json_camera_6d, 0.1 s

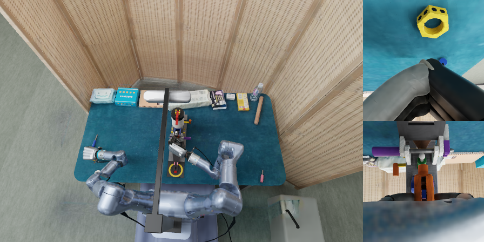R -28 98 1214, 2 -62 79, -100 -5 -1, 27, tips -9 103 117, -23 122 145, -29 85 92, -45 83 82, -60 78 70. L -572 180 1345, -3 -25 97, -100 -4 -4, 29, tips -2 93 115, 16 118 144, 19 65 66, 34 65 59, 50 71 53. Camera 1322, 0 -46 -89
{"right": {"position": [-0.028, 0.098, 1.214], "rotation": [-0.042, 0.785, 0.619, -0.999, -0.047, -0.009], "gripper": 0.027, "thumb": [-0.009, 0.103, 0.117], "index": [-0.023, 0.122, 0.145], "middle": [-0.029, 0.085, 0.092], "ring": [-0.045, 0.083, 0.082], "little": [-0.060, 0.078, 0.070]}, "left": {"position": [-0.572, 0.180, 1.345], "rotation": [-0.048, 0.968, 0.246, -0.998, -0.039, -0.039], "gripper": 0.029, "thumb": [-0.002, 0.093, 0.115], "index": [0.016, 0.118, 0.144], "middle": [0.019, 0.065, 0.066], "ring": [0.034, 0.065, 0.059], "little": [0.050, 0.071, 0.053]}}

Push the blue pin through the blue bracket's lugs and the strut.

{"right": {"position": [-0.028, 0.099, 1.214], "rotation": [-0.042, 0.785, 0.619, -0.999, -0.046, -0.009], "gripper": 0.000, "thumb": [-0.010, 0.102, 0.117], "index": [-0.023, 0.122, 0.145], "middle": [-0.029, 0.085, 0.092], "ring": [-0.045, 0.083, 0.082], "little": [-0.060, 0.078, 0.070]}, "left": {"position": [-0.583, 0.179, 1.348], "rotation": [-0.007, 0.971, 0.241, -0.999, 0.000, -0.033], "gripper": 0.028, "thumb": [-0.002, 0.094, 0.114], "index": [0.016, 0.118, 0.144], "middle": [0.019, 0.065, 0.066], "ring": [0.034, 0.065, 0.059], "little": [0.050, 0.071, 0.053]}}
